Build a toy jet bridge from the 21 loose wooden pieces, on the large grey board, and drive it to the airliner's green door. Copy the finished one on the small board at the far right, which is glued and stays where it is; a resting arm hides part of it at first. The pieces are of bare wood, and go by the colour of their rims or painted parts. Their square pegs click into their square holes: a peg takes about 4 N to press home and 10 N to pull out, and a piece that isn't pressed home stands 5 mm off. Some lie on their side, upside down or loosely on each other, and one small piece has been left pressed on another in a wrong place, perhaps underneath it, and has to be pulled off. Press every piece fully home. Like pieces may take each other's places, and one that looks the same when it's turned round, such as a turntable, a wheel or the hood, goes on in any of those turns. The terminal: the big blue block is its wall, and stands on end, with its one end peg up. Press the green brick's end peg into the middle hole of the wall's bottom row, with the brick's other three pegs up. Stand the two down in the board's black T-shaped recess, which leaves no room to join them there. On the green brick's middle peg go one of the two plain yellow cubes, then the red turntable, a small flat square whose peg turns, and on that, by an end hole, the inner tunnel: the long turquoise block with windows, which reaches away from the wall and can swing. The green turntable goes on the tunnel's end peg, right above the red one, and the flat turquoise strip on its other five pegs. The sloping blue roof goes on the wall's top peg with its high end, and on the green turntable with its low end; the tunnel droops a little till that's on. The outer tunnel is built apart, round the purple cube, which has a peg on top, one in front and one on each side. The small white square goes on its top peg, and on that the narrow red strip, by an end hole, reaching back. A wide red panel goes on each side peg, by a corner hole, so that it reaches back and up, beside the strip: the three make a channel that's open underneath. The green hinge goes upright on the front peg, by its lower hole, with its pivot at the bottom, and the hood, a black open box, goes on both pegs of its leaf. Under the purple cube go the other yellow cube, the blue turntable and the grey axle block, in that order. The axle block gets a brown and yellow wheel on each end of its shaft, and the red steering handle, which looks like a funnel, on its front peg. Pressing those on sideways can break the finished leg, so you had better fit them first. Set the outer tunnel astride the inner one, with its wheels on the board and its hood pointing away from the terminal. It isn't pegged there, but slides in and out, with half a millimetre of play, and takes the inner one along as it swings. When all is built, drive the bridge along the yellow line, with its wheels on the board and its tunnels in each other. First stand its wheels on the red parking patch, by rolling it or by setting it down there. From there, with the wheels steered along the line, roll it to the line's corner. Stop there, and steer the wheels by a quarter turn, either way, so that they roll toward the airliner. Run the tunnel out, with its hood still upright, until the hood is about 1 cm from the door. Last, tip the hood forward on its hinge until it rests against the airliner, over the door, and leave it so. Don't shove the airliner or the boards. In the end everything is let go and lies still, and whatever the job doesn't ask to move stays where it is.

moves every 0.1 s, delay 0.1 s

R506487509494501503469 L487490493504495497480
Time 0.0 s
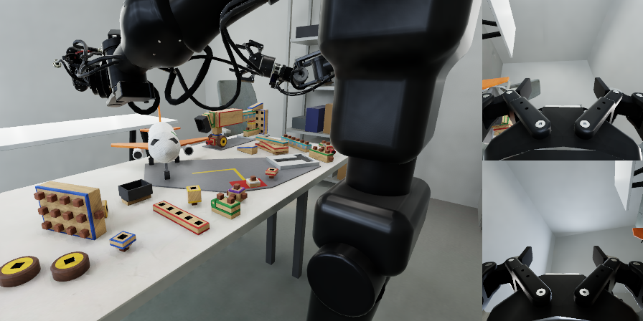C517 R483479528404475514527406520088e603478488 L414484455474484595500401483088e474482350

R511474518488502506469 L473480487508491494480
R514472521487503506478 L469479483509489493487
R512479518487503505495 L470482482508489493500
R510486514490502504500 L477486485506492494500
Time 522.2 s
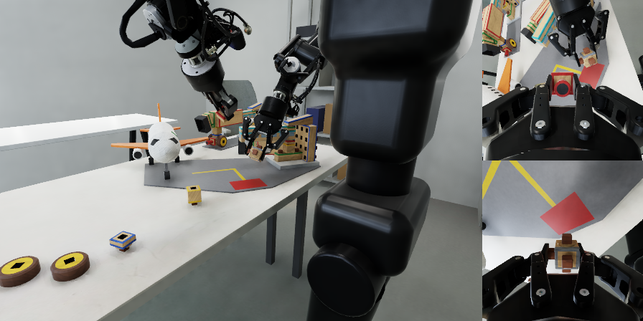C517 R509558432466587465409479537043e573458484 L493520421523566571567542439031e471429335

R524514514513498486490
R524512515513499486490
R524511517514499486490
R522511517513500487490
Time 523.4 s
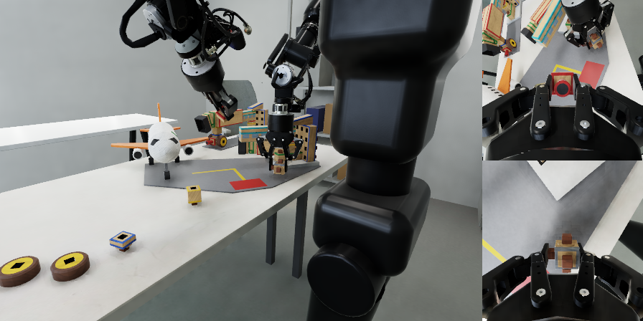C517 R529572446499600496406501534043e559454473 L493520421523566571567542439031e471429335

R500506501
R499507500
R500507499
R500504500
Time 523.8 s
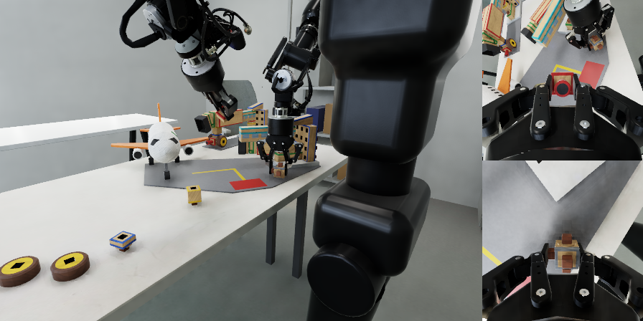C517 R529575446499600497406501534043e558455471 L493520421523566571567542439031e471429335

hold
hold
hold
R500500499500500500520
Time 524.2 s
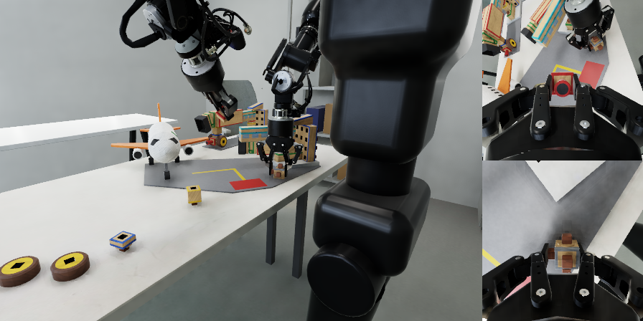C517 R528575446499600497406500534043e558455471 L493520421523566571567542439031e471429335

R500500499500500500520
R500485501500500501518 L501509495497495497490
R500470502500499502505 L501519491494491494490
R496470503 L502519490493492494490
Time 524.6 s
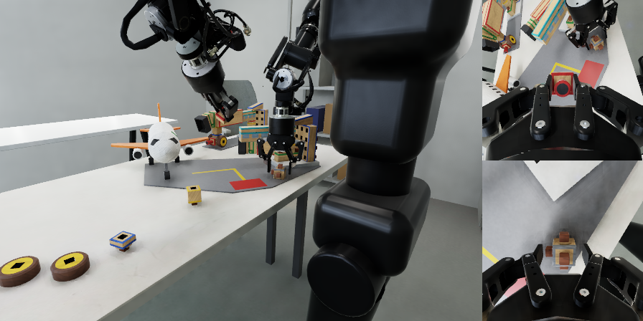C517 R529570446499600497406500533061e559452473 L493523419521568570572537442031e470430335

R493475509500498509500 L502522489492491494490
R492477513499496515500e519474516 L502527486490488493490
R493477516499495518500e523475517 L503532482488487493490
R495478518500494518500 L503531481488487494490
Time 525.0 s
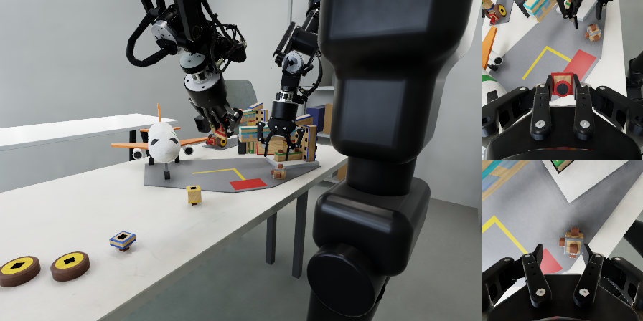C517 R524561450480598496405482527062e566443478 L492533415516576563584523451031e469433337

R496479516500495517500 L503531480488487495490
R497478516500496517500 L503531479487487495490
R498477514500495518500 L504531478486488496490
R499476514500495517500 L503531478486489497490
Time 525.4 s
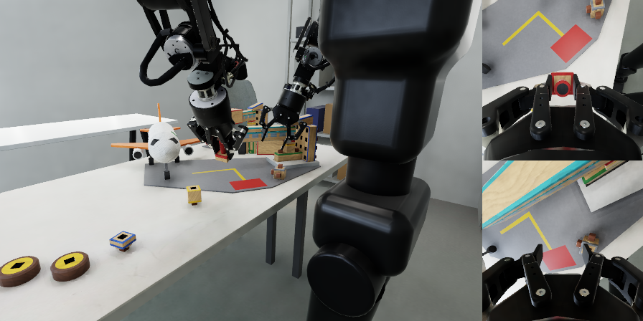C517 R521552456456589493411457518062e577438485 L492546406510586551594510466031e468437341

R501476512500495517500 L503530477486489499490
R500474512500495518500 L502529476485489500490
R502485508500497509500 L504517487491494499490
R504485508500498508500 L502517488492495500490e498513505
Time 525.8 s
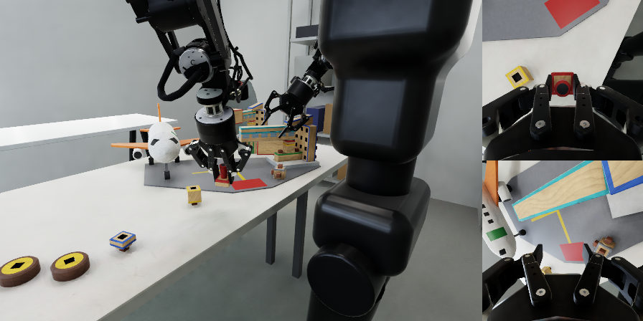C517 R519543460439578489421440512062e588435489 L492556398505593535598503478031e467442346

R502477506500495514500 L500524482489492501490e498518508
R503483508500497510500 L502521484491494500490
R505482507501496510500 L503520494496498499490
R505473506502493515500 L501524498498499500490
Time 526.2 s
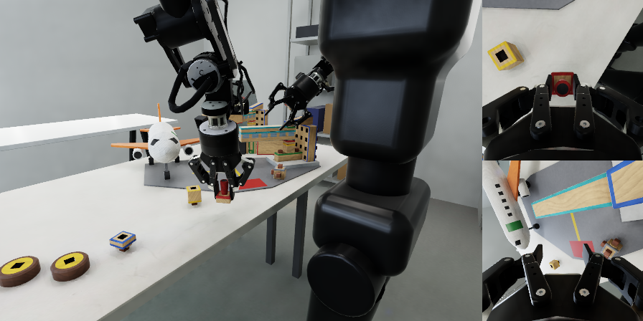C517 R519534461427567484432427505062e597434491 L491565393501597525599502486031e466448348

R507471507502494516500 L502521499
R507474506501495513500e537502502 L502514500
R506479505501496510500e535504501 L501509502
R505483506501498508500 L501505501
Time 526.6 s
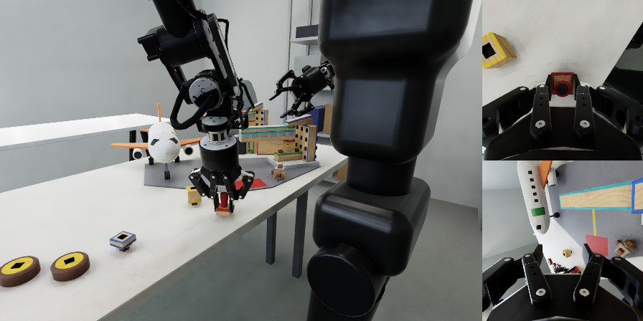C517 R521522462417552478448415497062e609434491 L491571392501597523599502487031e466452351

R504486503501498506500 L501502502
R504489502501497505500 L501501502
R503490502501498504500e519504499
R502492503501499503500e520505499
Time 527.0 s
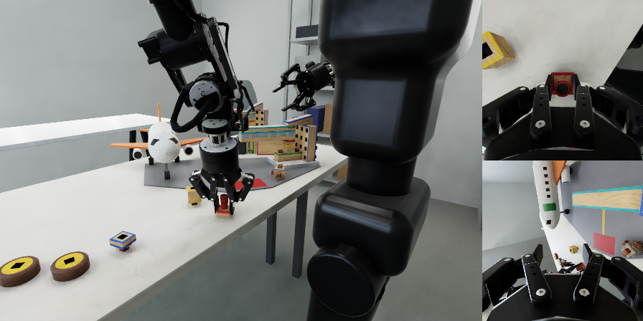C517 R523518462415547475454412493062e616434491 L492572392501597524599502486031e466453351

R502491503500499504500
R503492502501498504500
R502492502501499503500
R501496502
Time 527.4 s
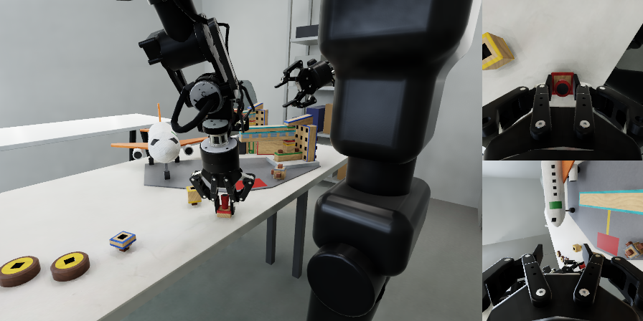C517 R523516462414543473457410491062e620435490 L492572392501597524599502486031e466453351

R500498501e508504499
Re507504499
R500499501
hold
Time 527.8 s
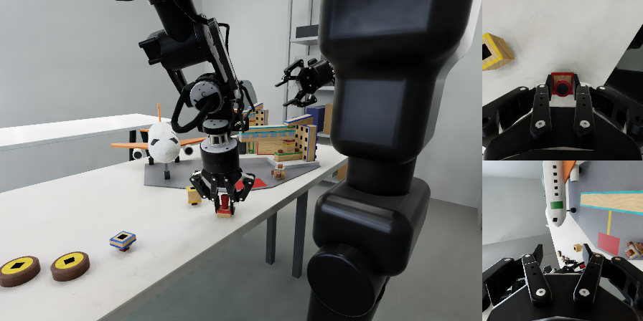C517 R523515462414543473458410492062e622436490 L492572392501597524599502486031e466453351

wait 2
R500499501 L500500500500500500521
R500498501500499501500 L500500500500500500521
L503486503502501499535
L506471506504502499521
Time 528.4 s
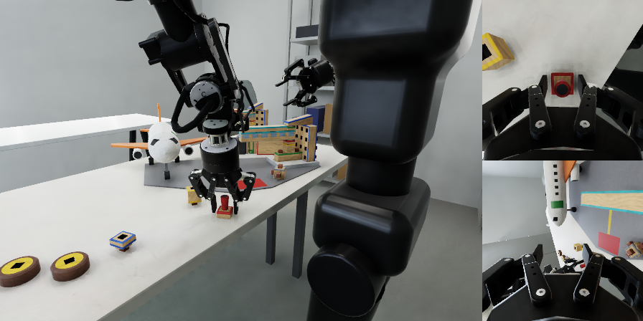C517 R524515462414543473458410491062e622436490 L493570393502597525599501486056e466452351

L511477518508505498512
Re506504499 L516491527510507497500
Re507505499 L520498527510506496500
L521499526510506495500
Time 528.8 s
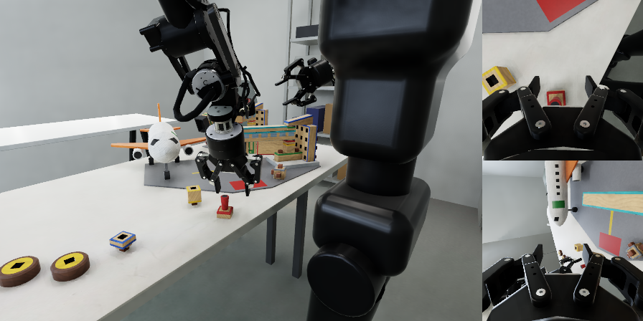C517 R523514462413542473459409491062e623436490 L500563404509592539597500477067e466451351

L522499527510506495500
L521499527510505496500
L523498528511504496500
L523497528511504495500
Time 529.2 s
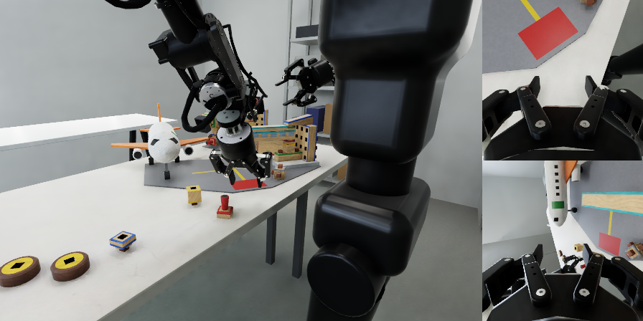C517 R523514462414542473459409491062e623437490 L507562414517585550596498471067e467456353

L522497528511504495500
L521497528511503496500
Re505504499 L522496528512502496500
Re506504499 L523495528512501495500e505523504
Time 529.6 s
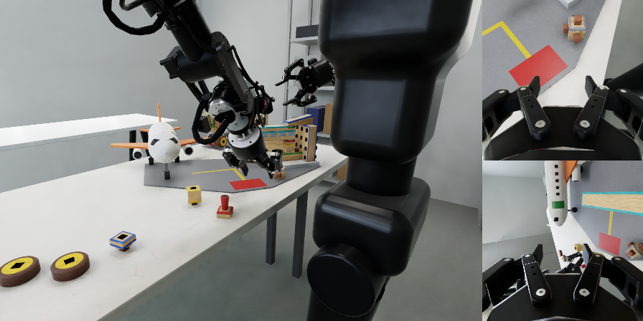C517 R523514462414542472459409491062e624437490 L516559426524574563594498466067e469463357

L522495528511500495500
L519495527511499496500
L516496523509499497500
L513497517507499497500
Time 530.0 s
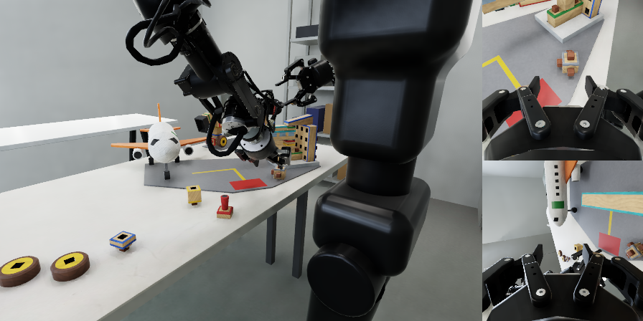C517 R523515462414542473458409491062e625438490 L523556437527562574594498467067e471470359

L508498509504500498500
L506502507503500499500
L506503510503499499500
L507503509503499499500
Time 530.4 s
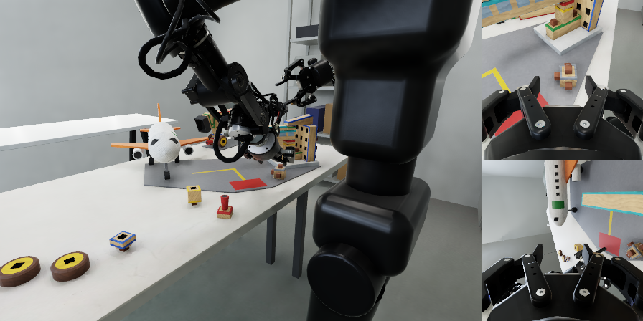C517 R523515462414542473459409491062e625438490 L526556441528557578595498468067e473474360

L506502507503499499500
L504502506503499499500
L504502506
L504502506502499499500
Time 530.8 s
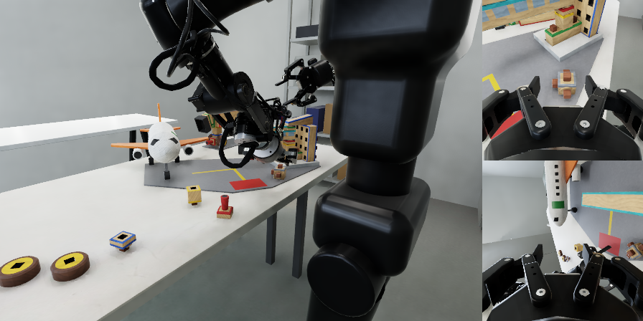C517 R523515462414542473459409491062e625438490 L528557444528553580595498469067e475478362

Re505504499 L504501507503499499500
Re505504499 L503502504
L502501501
hold
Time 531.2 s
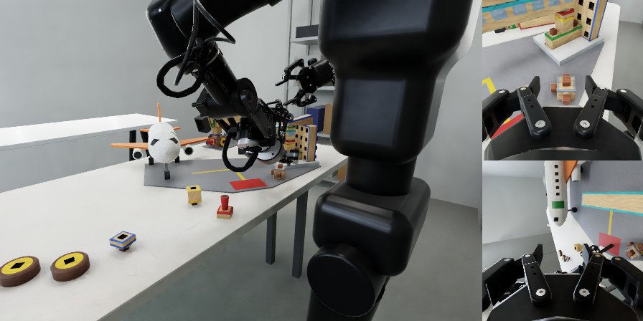C517 R524515462414542473458409491062e626439489 L529557446527551582595498469067e476480362

hold
hold
L502507504
L503514507
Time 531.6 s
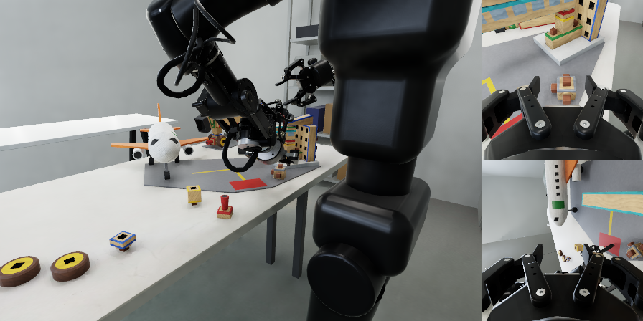C517 R523514462414542473459409491062e626439489 L529559447527551582595498469067e477481363

L503513507
L503511506
L502509505
L502509504
